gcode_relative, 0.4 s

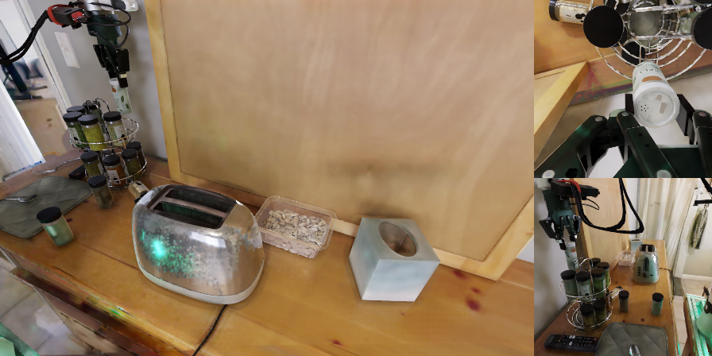R 581 149 297, -3 -3 -100, 20 98 -4, 42. Camera 72 -551 519, 75 33 -58, 43 -90 5

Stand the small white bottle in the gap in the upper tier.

G91 G1 X0.5 Y-0.4 Z-9.4 A0.0 B0.0 C0.0 S1.3
